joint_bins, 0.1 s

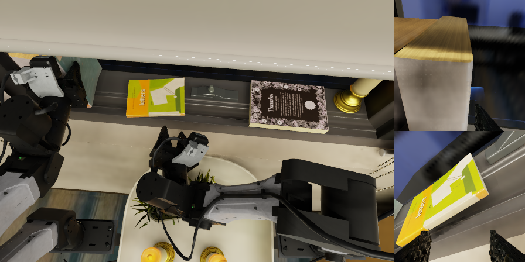R joints 79 112 53 31 69 66, 236 64 126, 98 12 -17, 0 -79 -62, 49. L joints -5 53 20 32 -6 -1, 343 297 245, 100 1 -3, 2 -100 3, 38. Camera -22 -2 708, 42 1 -91, 2 -100 0

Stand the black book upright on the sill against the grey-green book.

127 119 118 126 130 101 244 126 125 128 126 126 128 103
